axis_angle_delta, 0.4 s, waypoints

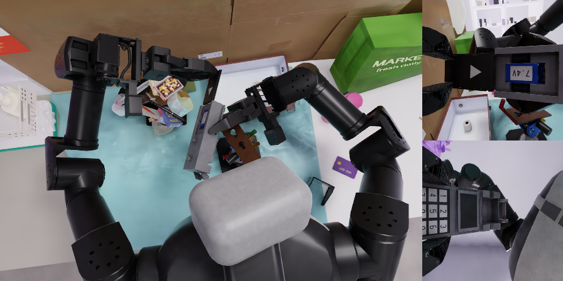R 275 49 378, -43 83 36, -10 -44 89, 72. L 426 13 378, -9 -89 -45, 11 44 -89, 35. Camera 139 44 1116, 16 -2 -99, -12 -99 0

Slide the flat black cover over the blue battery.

right position: 0.0 0.0 0.0; gripper: 3.1
left position: -0.6 0.3 0.0; gripper: 0.0
